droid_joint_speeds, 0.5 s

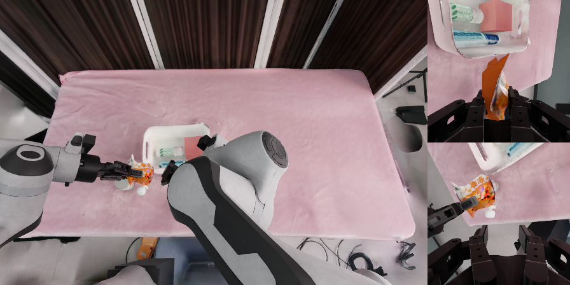R joints 28 -29 12 -160 67 140 -33, 281 82 262, -1 66 -75, -40 -69 -61, 42. L joints 5 -17 18 -159 -45 114 4, 331 217 196, 2 -75 -66, 2 -66 75, 23. Camera 146 -40 862, 40 2 -92, -1 -100 -3

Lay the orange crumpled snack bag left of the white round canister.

[0.01, 0.00, -0.01, 0.00, 0.01, 0.00, -0.01, 0.50, 0.25, 0.69, 0.31, 0.53, 0.18, -0.28, 0.49, 1.00]
